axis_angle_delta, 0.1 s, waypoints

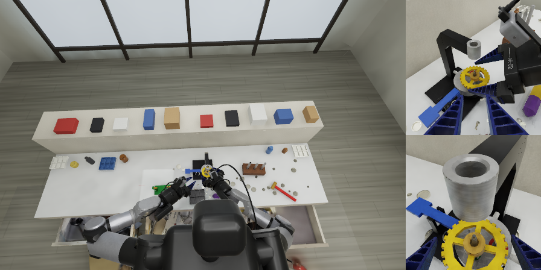R 439 -28 89, 78 46 -42, 51 -86 0, 89. L 361 65 187, 61 -70 -38, -76 -65 0, 30. Camera 31 19 1317, 49 -2 -87, -5 -100 0

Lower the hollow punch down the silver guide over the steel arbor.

right position: 0.0 0.0 -0.1; rotation: 0.63 -0.59 -0.50 0.7; gripper: 9.0
left position: 0.1 0.0 0.1; rotation: -0.39 0.57 -0.72 0.3; gripper: 3.0
